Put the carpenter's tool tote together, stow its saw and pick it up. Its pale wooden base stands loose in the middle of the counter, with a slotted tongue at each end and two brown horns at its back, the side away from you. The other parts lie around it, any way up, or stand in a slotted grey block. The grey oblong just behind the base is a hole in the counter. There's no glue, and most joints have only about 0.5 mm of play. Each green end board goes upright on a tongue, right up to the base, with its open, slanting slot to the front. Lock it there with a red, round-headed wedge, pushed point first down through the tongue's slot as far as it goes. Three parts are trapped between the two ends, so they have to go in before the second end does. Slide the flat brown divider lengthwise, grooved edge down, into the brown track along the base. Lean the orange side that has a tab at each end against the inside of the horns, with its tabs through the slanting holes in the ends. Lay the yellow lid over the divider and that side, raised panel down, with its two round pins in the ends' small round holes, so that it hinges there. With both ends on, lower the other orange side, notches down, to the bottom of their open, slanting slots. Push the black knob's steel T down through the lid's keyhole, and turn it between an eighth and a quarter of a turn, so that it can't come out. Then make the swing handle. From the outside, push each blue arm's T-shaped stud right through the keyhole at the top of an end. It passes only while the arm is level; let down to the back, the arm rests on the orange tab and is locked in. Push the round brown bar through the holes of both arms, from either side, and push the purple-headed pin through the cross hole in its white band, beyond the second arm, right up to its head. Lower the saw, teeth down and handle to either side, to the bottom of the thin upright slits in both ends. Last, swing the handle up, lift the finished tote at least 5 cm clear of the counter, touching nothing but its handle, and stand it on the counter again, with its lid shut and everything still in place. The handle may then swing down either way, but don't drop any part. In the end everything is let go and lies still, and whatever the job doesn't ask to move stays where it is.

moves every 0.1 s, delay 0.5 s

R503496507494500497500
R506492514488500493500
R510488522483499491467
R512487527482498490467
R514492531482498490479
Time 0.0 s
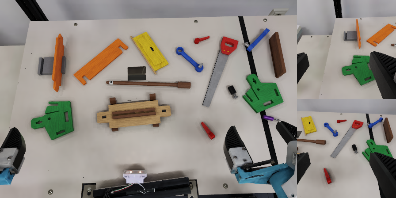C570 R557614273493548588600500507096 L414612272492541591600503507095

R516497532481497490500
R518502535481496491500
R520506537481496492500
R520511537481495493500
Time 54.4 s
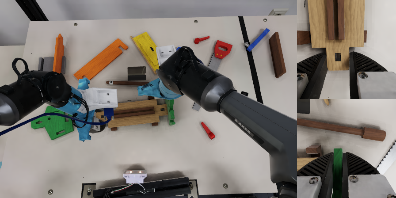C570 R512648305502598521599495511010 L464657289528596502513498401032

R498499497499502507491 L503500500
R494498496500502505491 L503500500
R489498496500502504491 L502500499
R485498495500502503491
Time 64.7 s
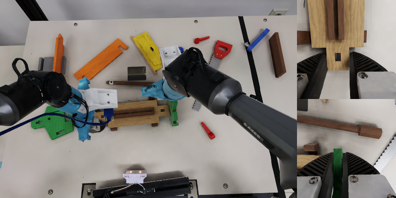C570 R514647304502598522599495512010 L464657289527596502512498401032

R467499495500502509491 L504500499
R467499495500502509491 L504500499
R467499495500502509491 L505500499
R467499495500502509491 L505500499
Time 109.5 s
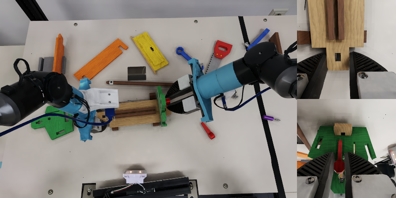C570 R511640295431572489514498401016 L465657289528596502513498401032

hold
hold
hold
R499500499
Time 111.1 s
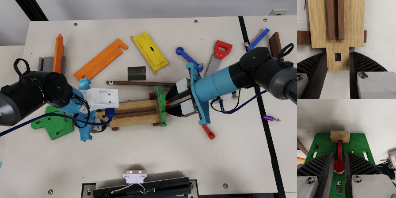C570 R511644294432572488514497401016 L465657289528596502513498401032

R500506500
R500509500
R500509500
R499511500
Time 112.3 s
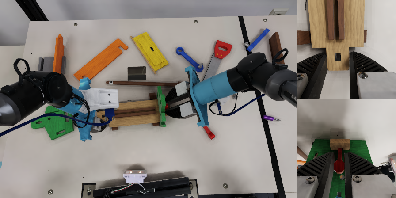C570 R511648294431571488515498401016 L465657290528596503512499401032

R499513499
R499513499
R499513499499500498518
R499513499499500498518
R499512499499500498514
R499505498
R500505497
R500505497
R500504498
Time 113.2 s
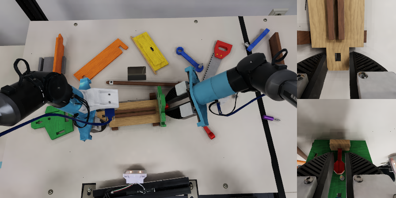C570 R511649294431571488515498401024 L465657290528596503512499401032

R500504498
R500504498
R508496499
R515488500
R518484500
R519480501
R522463510504506501500
R527448519508513502500
R530445526510519503500
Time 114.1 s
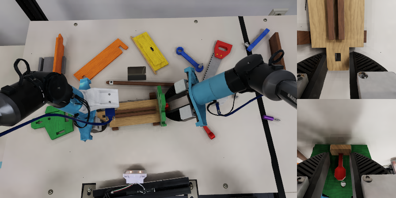C570 R511650294431572489514498401032 L465657290528596502513499401032

R530450528509522503500
R530458529508524504509
R530463530507525504509
R532469531507526504505
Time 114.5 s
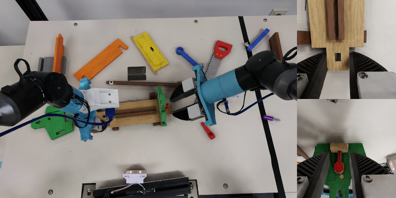C570 R517645295431572491511497401032 L465657290528596502513499401032

R534472530506526504500
R536475529505526504500
R538477528505527504500
R540480527505527504500
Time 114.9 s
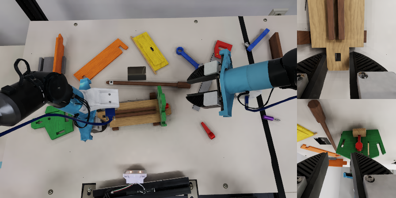C570 R526632304430570513488506401037 L465657290528596502513499401032

R542482526504527504500
R530485518503518503500
R532486516503518503500
R536487516503520503500
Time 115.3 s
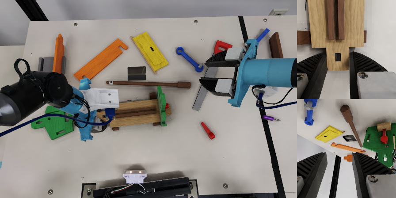C570 R536625313434566535461510408040 L465657290528596502513499401032

R531488513503517502500
R534489513503519502500
R538490513503520503500
R533490511503517503500
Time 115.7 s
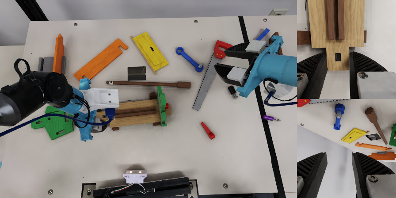C570 R546623321443563552440510421040 L465657290528596502513499401032

R537492511502518503500
R540495510501519503500
R535497508501517503500
R538501507500518503500
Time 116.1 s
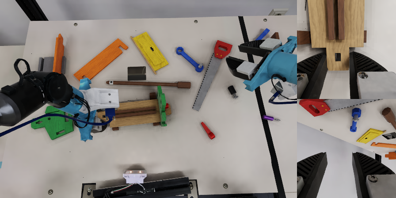C570 R556622325452562562426509433040 L465657290528596502513499401032

R541505507499519504500
R538505506499518503500
R540508504499518503500
R542511503498519503500
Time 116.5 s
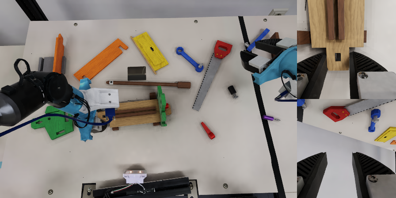C570 R566622328463560571415507449040 L465657290528596502513499401032

R540511502498518503500
R540515500497518503500
R540519499497517503500
R539521499496516503500
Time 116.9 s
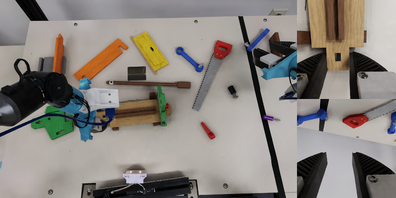C570 R577625331474561575406504465040 L465657290528596502513499401032

R529514499497512502500
R522512499497509501500
R518510501498507500500
R518510501498507500500
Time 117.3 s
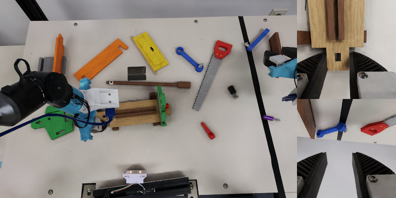C570 R588631331487563576402501482040 L465657290528596502513499401032

R517508502499506500500
R515504502500505500500
R513501503500504500500
R513499503501504499500
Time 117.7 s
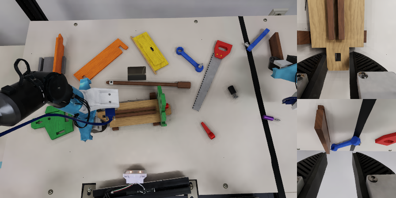C570 R596639330494568573400498494040 L465657290528596502513499401032

R513498503501504499500
R513500503500503499500
R512503502499503500500
R509503502
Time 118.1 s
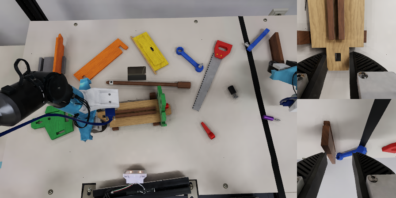C570 R598644330497571571400496499040 L465657290528596502513499401032

R506502501
R503501500
R502500500
hold
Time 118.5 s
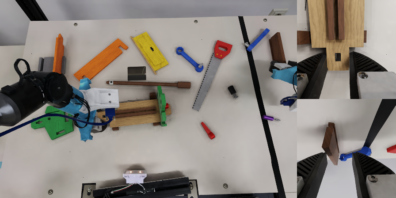C570 R601645331499571571400497502040 L465657290528596502513499401032

hold
hold
hold
hold
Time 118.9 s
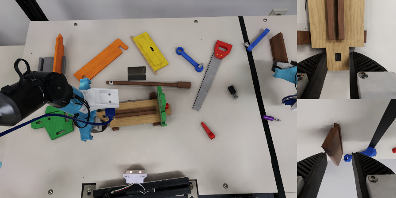C570 R603646331501571570400497504040 L465657290528596502513499401032

hold
hold
R504505506501500500524
R511511511501500500524
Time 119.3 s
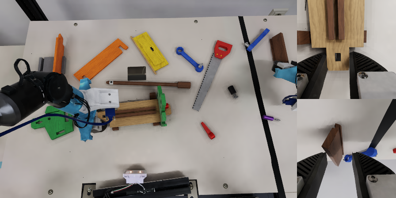C570 R603646331501571570400497505040 L465657290528596502513499401032

R516513515501500500514
R520508517
R520500515503501498500
R515496511503501498500
